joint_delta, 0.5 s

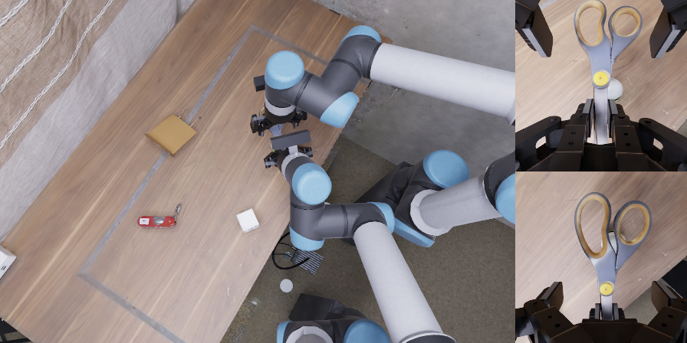R joints -181 -94 112 -107 -90 44, 444 -123 230, -1 -1 -100, -70 -71 1, 85. L joints -237 -92 134 -167 -83 -10, 406 -85 195, 41 -42 -81, -71 -70 0, 14. Camera 288 256 1132, 15 -26 -95, -87 -50 0

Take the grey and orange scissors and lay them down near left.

R498499496505500498500 L500500500500500500486
